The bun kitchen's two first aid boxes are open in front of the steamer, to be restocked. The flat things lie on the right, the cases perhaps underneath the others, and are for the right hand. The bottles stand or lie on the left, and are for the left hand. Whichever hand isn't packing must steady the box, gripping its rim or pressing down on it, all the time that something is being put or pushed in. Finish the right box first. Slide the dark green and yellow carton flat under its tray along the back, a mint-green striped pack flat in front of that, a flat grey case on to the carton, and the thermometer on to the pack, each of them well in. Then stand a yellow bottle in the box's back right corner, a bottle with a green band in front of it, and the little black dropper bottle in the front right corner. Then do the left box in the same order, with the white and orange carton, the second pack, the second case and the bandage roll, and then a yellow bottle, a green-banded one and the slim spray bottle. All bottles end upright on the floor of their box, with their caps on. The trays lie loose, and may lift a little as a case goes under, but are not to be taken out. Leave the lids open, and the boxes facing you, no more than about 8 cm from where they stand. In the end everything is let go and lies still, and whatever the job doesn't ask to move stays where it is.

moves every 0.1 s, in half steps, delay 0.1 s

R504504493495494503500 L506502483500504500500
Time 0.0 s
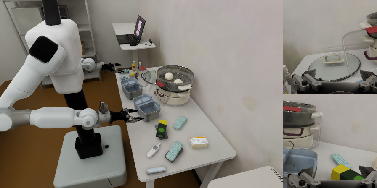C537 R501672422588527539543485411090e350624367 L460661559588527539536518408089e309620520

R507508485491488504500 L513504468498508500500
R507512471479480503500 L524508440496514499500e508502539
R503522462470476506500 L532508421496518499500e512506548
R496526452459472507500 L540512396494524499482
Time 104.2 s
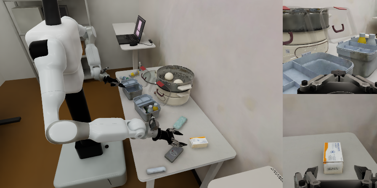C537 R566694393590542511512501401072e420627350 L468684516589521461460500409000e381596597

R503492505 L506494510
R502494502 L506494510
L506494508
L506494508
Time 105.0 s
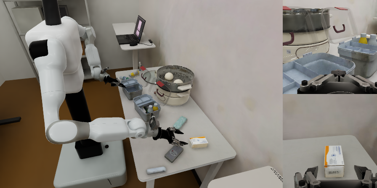C537 R567693393591540511512502401072e420627350 L469684517590521461460501408000e380596596

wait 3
R514508503 L502504500
R527514508 L504510501
R543530510 L502512498
R553540510 L500510498
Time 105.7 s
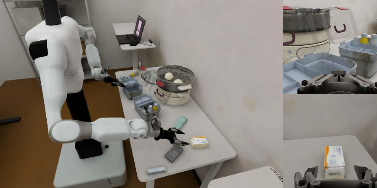C537 R570695394591540512512502401072e423629353 L470684518590520461460501408000e380597596

R552542508 L500508500e486510497
R545536508 L498508500e482510496
R534528506 L498510502
R521520505 L498510502
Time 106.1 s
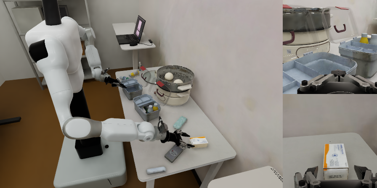C537 R579702396591540512512502401072e430633361 L470685517590520461460501408000e379599596

R512510503500500500465 L498510500
R506504501500500500465 L496508499
R502502500498500500475 L496508499
R500502500498500500490 L494508499e488504497
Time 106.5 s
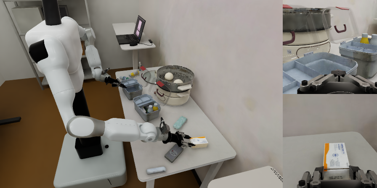C537 R581704396591540512512502401047e432634364 L471685517590519461460501408000e379599595

R500502500500500500491 L494508499e488504497
R500502500500500500491 L494508501
L494508501
L494508501
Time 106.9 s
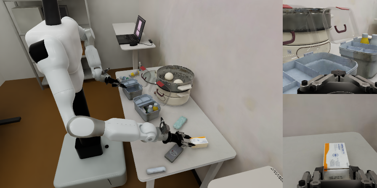C537 R582704396591540512512502401047e432634364 L471685517590519461460501408000e377599595

L494508501
L496508501
L496508501
L496506501
L496506501
L496508501
L496508501
R500490500500492502490 L496506501
R500480502500484502490 L496506501
R498458498498472502490 L496508501
R498440500498462502490 L496508501
R484416500496454501490 L496506501
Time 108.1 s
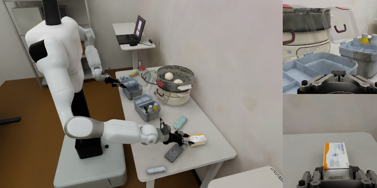C537 R580701399587543526528502404047e433629358 L471685517590519461460501408000e377599595

R470406507494448501490 L496506501e482504498
R446402523494446501490 L496508501e480506498
R429402531494446501490 L496506501
R414410544492448500490 L496506501
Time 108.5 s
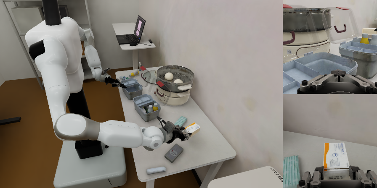C537 R570684404569545556562502422047e433615346 L471685517590519461460501408000e375600595

R411416550492452500490 L496508501
R406424563491454502490 L496508501
R405430567489456502490 L496506501
R405434577490456500490e496468483 L496506501
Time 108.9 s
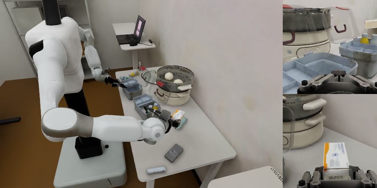C537 R551670416545551573585500447047e432603337 L471685517590519461460501408000e375600595

R406440581490458498490e500480492 L496508501e482506498
R409448592490460498490 L496508501e480506498
R410456599488460499490 L496506501
R416464608486460497490 L496506501
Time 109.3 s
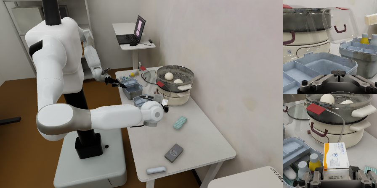C537 R531661432522558578597498475047e433599336 L471685517590519461460501408000e373601595

R422472618484460496490 L496508501
R424482626484462496490 L496508501
R429486632483464494490 L496506501
R429494634480464496490 L496506501
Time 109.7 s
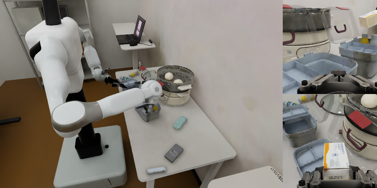C537 R516660452502569572600496501047e442603343 L471685517590519461460501408000e373601595

R430496636480464496490 L496508501e482504496
R434498637481466494490 L496508501e480506496
R432502636481466494490 L496506501
R436502629482468496490 L496506501
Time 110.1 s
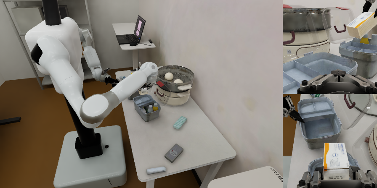C537 R504662473490579560598496521047e456608356 L471685517590519461460501408000e371602594

R442504620482470496490 L496508501
R455506601484474496490 L496508501
R462504586486478497490e559466591 L496506501
R474502560490486498490e546460562 L496506501
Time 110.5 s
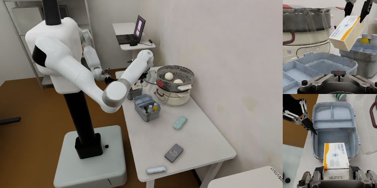C537 R492665497481587544591499542047e471607379 L471685517590519461460501408000e371602594

R483498539495490497490 L496508501
R494498517 L496508501e484504496
R498498508 L496506501e484504496
L496506501
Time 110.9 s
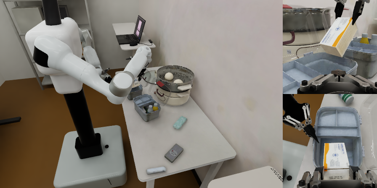C537 R489666503479589540588499547047e477603388 L471685517590519461460501408000e370602594

R502496500 L496508501
R500496500 L496508501
L496506501
L496506501
L496508501
L496506501
L496506501
L496508501
L496506501
L496506501
R498510502498502500490 L496508501
R495522505 L496506501
R486538509498500498490 L496506501
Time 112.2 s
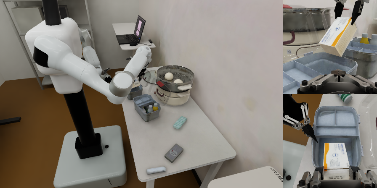C537 R490666504480590540589499546047e477602388 L471685517590519461460501408000e369602594

R481550510497502497490e509482504 L496508501
R476554515e523456509 L496508501
R486552509495502497490e519464517 L496506501
R485550521 L496506501
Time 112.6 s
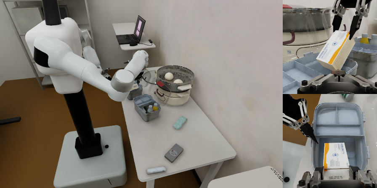C537 R486675507482590540589498545047e479600389 L471685517590519461460501408000e369602594

R480548526500502500490 L496508501e484506496
R478546532507504504490 L496508501e482506496
R476548532509504506490 L496506501
R479544528513504507490e486530499 L496506501
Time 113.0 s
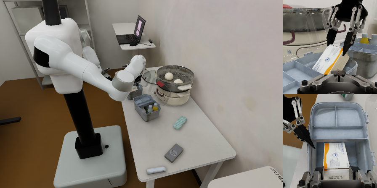C537 R483684512484589543590496543047e478603392 L471685517590519461460501408000e367603593

R482542527519504508490e483530492 L496508501
R490538518519506508490 L496508501
R493534511518506510490 L496506501
R495524513519504508490 L496506501
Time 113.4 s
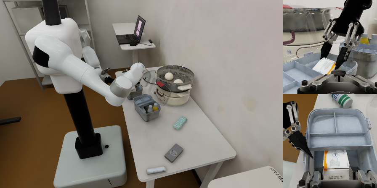C537 R481690519481581555592495540047e474609391 L471685517590519461460501408000e367603593

R500522510517506508490 L496506501e485506495
R500518510517506506490 L496508501e483506494
R502518509518504504490 L498506502
R502520511514504501490 L498506502
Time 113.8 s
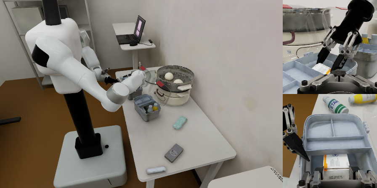C537 R480693522479573565593493537047e470614388 L470685517590519461460501408000e365603593

R505520513511506498490 L498508500
R503520515504504493490 L498508500
R503522515496502489490 L498506502
R499518514492500490490 L498506502
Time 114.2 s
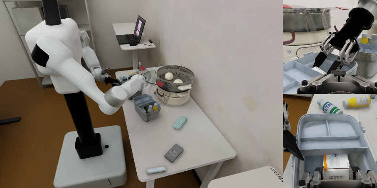C537 R482696525484569571594487533047e468618387 L470685517590519461460501408000e365603593

R496518509490500492490 L498508500
R496516507490500492490 L498506500e485506495
R496516507490500492490 L498506502e483506494
R496514507490498492490 L498506502
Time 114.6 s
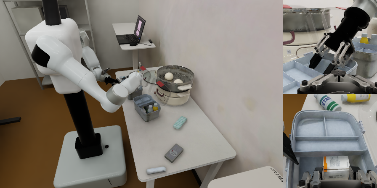C537 R483698527490574567593483533048e469618391 L471685517590519461460501408000e364604592

R496512507489498493490 L498506502
R496512507489498493490 L498506502
R496512507489498493490 L498506502
R499512506489500493490 L498506502
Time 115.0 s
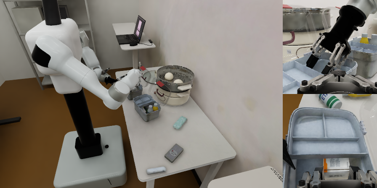C537 R484699529493578562592480535048e471616395 L471685517590519461460501408000e363604592

R499512506489500493490e517482526 L498508502
R499512506491498496490e518480529 L498506502
R501510506489498495490 L498506502
R503508507489500495490 L498506502e485506495
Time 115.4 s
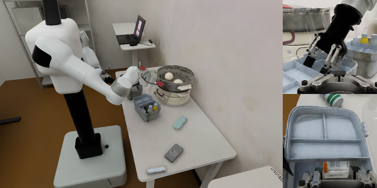C537 R484699530496582556591479537047e473614400 L471685517590519461460501408000e363604592

R502508509491500494490 L498506502e483506494
R503506507493498494490 L498506502
R505506505493498494490e513480525 L496506499
R505506503495500497514e514480520 L496506499
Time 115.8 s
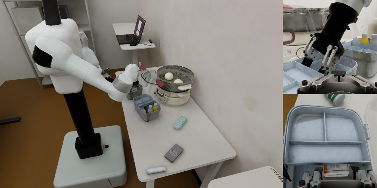C537 R484700531498586552590479538047e475612405 L471685517590519461460501408000e361605591

R506504501497500497509 L498506500
R502504500498500500505 L498506500
L496506499
R500504498 L496506499
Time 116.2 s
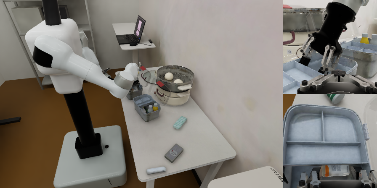C537 R484700532499587550589478539055e477610407 L471685517590519461460501408000e361605591

R500504498 L498506500
L498506500
L496506499
L496506499
L498506500
L498506500
L498506500
L498506500
L496506499
L496506499
R499490496508500500500 L498506500
R498480491514498501500 L498506500
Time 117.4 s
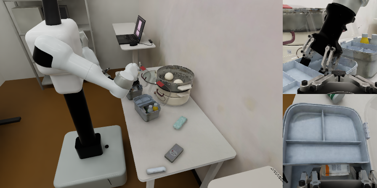C537 R484700532499586551589478539055e476610406 L471685517590519461460501408000e361605591

R498470483518498502500 L496506499
R500460482520498500500 L496506499
R499442477514498501500 L498506500
R501430478508500502500e510466455 L498506500
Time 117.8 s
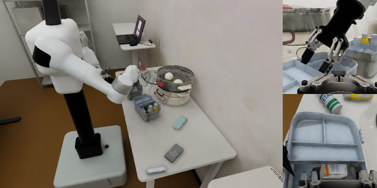C537 R483694530497579561589474538055e475609396 L471685517590519461460501408000e361605591

R519420463505506503500e508458446 L496506499
R536426440501512504500 L496506499e485506495
R558444408506520508500 L498506500e483506492
R569456393514526509500 L498506502
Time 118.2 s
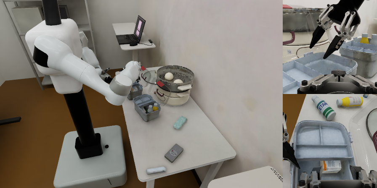C537 R487679521497577564592477533055e475603384 L471685517590519461460501408000e361605591

R576472374516530512500 L498506500
R574474371515530514500 L496506499
R576476372513530513506 L496504499
R578478374514530511506 L494500499
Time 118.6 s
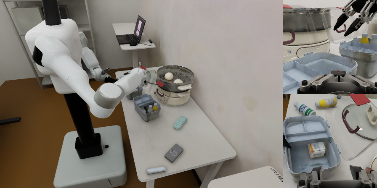C537 R500672500503568573598483512056e465599362 L471685517590519461460501408000e360605591

R576482374514530511509 L494500499
R578486372514530511505 L496502499
R581492369514530511507 Le483504494
R581498369512532511505e440488449 Le483506494
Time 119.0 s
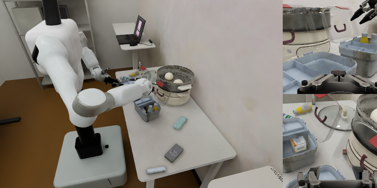C537 R514667477512559580599491491065e453594346 L470685517590520461460501408000e359605591

R580510371510532508506e446496459
R577518376513532507500
R574540379511532507500
R572554381509532504500
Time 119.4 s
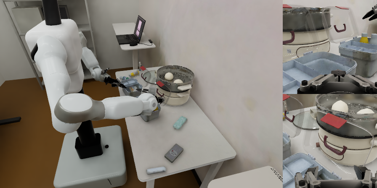C537 R530667454526552581595499470071e444593339 L470685517590520461460501408000e358606590

R566572390510532500500
R563584395509532498500
R549592409506528499500
R542590421504524499500e492554519 Le487504495
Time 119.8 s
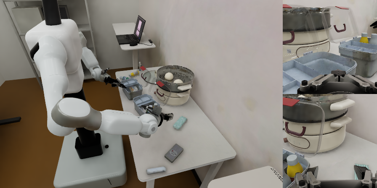C537 R544680433545544578586501450071e441596339 L470685517590520461460501408000e358606590

R534578438504520499500e493554521 Le485504493
R527566451505518497500
R520546468502512498500
R513534478502508500500
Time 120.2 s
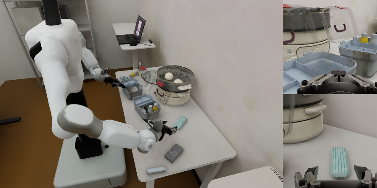C537 R551692422555541573579501439071e440604342 L470685517590520461460501408000e356607589

R508514490
R501508496
hold
hold
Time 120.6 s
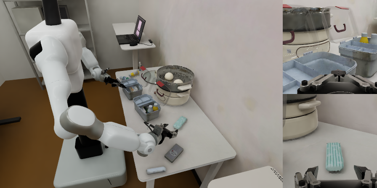C537 R553696419558540571577502437071e441607344 L470685517590520461460501408000e356607589

hold
R506510510
R514520522
R522532538
R531542546
R531542546
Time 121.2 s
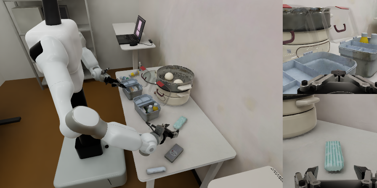C537 R555700421558540571577502436071e442610347 L470685517590520461460501408000e356607589

R527538543
R520526531
R514518522
R508508512500500500460 Le487504493
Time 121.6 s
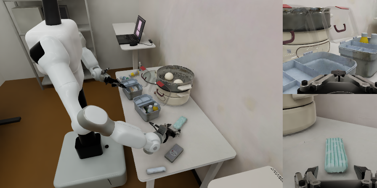C537 R561708429558540571577502436071e448618357 L470685517590520461460501408000e356607589

R503502505498500500460 Le485504493
R502500502498500500463
R500500502500500500482
R500500500500500500487
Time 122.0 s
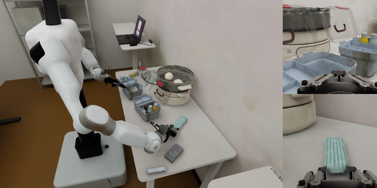C537 R561709430558540571577502436037e448618359 L470685517590520461460501408000e354607588

R500500500500500500487
R500482500505496495487
R500464500510492492490 L500504502
R494440488517490487490 L502504502
R484420480522486483490 L502506502
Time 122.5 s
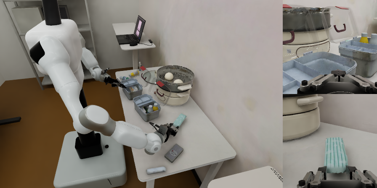C537 R560703432556533576580502440037e448618358 L470685517590520461460501408000e354607588

R460416460521482480490 L502506502
R440414449519482480490 L502506502
R421420451512480484490e446484447 L502506502
R406424464505476485490e441476442 L502506502e489506493
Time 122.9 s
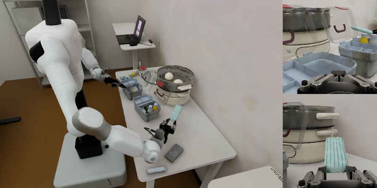C537 R551685426547514587588498452037e443616352 L470685517590519461460501408000e354608588

R401428494497472487490 L500506502e487506493
R397438520486470489490 L499506504
R404446554475468492490 L499506504
R407462575468466495490e481440459 L499506504
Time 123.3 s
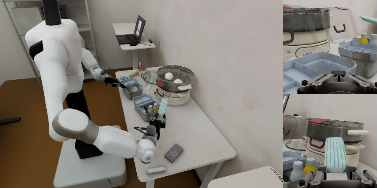C537 R531672428530516594595489472037e435607341 L470685517590519461460501408000e353608587

R420464593466468496490e491458477 L499506504
R434468602466470496490 L499506504
R440472603466470496490 L499506504
R448472603468474497490 L499506504
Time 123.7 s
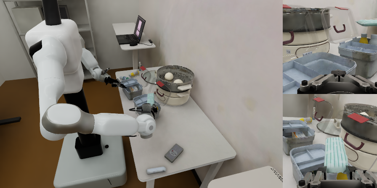C537 R515669445509541591599485497037e435599337 L470685517590519461460501408000e353608587

R451476606467474499490 L499506504e487506493
R451478610469474499490 L499506504e485506493
R456476613469474499490 L499506504
R452480614469474499490 L499506504
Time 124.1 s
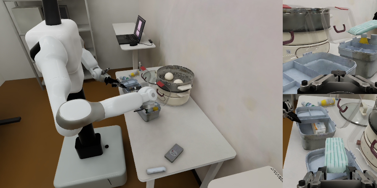C537 R507668461496561579598487515037e442601342 L470685517590519461460501408000e352609586

R455480617471474500490e588534600 L499506504
R456482613471474500490e595524614 L499506504
R463482602477478501490 L499506504
R470486588480480500490 L499506504
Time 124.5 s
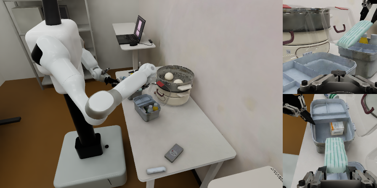C537 R496667482482580557594496535037e461606361 L470685517590519461460501408000e352609586

R482492562484486498490 L499506504
R486492546490490500490 L499506504
R495498521494496501490e525478524 L499506504e489504493
R500500508e513480507 L499506504e489504493
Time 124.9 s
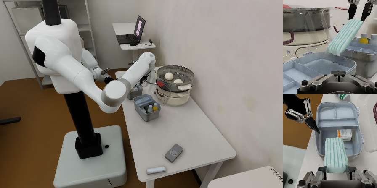C537 R492666493477585547590501543037e471604375 L470685517590519461460501408000e351609586

R504500499 L499506504
L499506504
L499506504
L499506504
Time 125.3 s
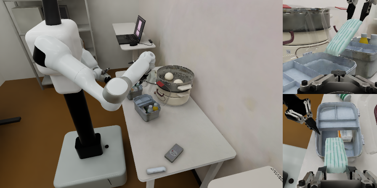C537 R492666493477586546590501543037e472602376 L470685517590519461460501408000e350610585

L499506504
L499506504
L499506504
L499506504
L499506504
L499506504
L499506504
R497510505 L499506504
R494518509502500500490 L499506504
R484534517503498503490 L499506504
R481544522505498503490 L499506504
R478550526505500505490e497516512 L499506504
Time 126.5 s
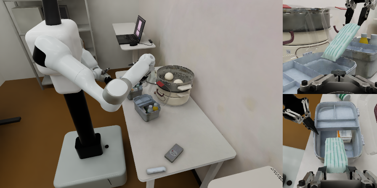C537 R492670495477585548590500543037e472604377 L470685517590519461460501408000e350610585

R476550525505500505490e497516514 L499506504
R478548526503498505490 L499506504
R475546529505498505490 L499506504
R474542533509500506490 L499506504e487504493
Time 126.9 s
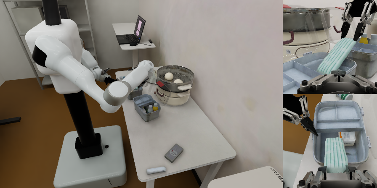C537 R488679501475582551590501543037e471608379 L470685517590519461460501408000e350610585

R473540531508500508490 L499506504e488506491
R475536531508500510490 L499506504
R476532534510500508490 L499506504
R478530534510500508490 L499506504
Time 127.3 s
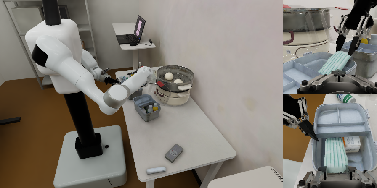C537 R485686506471578555590503543037e469614382 L470685517590519461460501408000e349610584

R479532530508502508490 L499506504
R478526532506502508490 L499506504
R478522532506500508490 L499506504
R481520531 L499506504
